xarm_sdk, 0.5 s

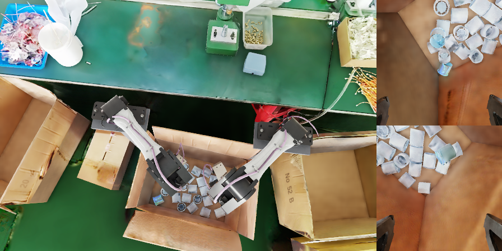R -189 -148 408, 2 -3 -100, 57 -82 3, 83. L -171 117 402, 0 0 -100, -57 -82 -1, 88. Camera -252 17 1702, 24 3 -97, 13 -99 0
right.set_servo_cartesian([-189.2, -148.1, 408.5, 178.1, 0.0, 35.0])
right.set_gripper_position(791)
left.set_servo_cartesian([-170.6, 117.0, 402.4, -179.7, -0.1, -34.9])
left.set_gripper_position(834)

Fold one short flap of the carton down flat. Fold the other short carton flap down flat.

right.set_servo_cartesian([-204.8, -149.4, 509.4, 178.2, 1.7, 40.6])
right.set_gripper_position(588)
left.set_servo_cartesian([-168.2, 125.9, 472.7, -176.9, 1.6, -38.6])
left.set_gripper_position(636)
